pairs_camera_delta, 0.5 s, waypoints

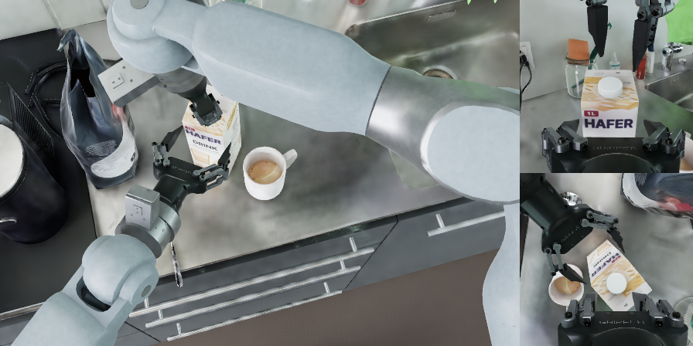R -85 -104 864, 8 16 98, -50 -85 18, 48. L -93 -64 944, 34 -68 65, 93 33 -14, 90. Camera 1002, 0 -38 -93

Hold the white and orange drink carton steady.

R: position x=+0 y=+0 z=+0 rotation rx=+0.0 ry=+0.0 rz=+0.0 | L: position x=+9 y=-21 z=+22 rotation rx=+0.0 ry=-0.3 rz=+0.0 grip=-1
